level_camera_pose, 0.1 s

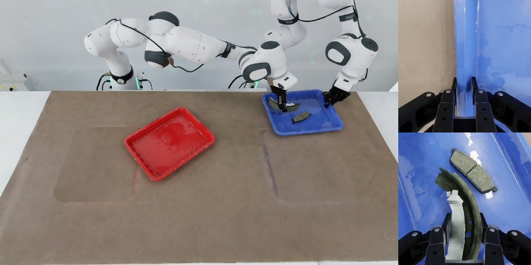R 434 855 775, 43 89 -14, -25 -3 -97, 41. L 669 871 809, 0 100 0, -99 0 -13, 21. Camera 897, 2 81 58, 100 -2 0
R608714444543589486475497403041 L667718452500600500401500487021

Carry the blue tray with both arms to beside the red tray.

R610719444544589489475500403006 L668718452500600500401500486000
